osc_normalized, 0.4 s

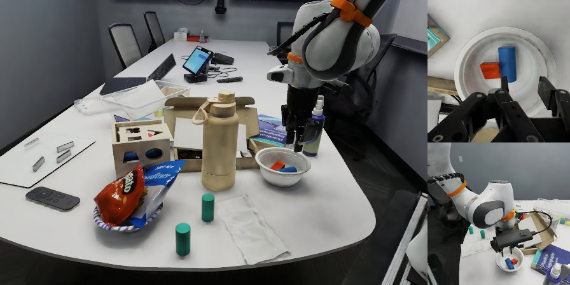R 379 -101 120, 2 -7 -100, -86 50 -6, 40. Camera 71 569 457, 60 -67 -44, -73 -68 3

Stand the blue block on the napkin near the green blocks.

[-0.015, -0.101, -0.109, 0.144, 0.010, -0.134, 0.07]
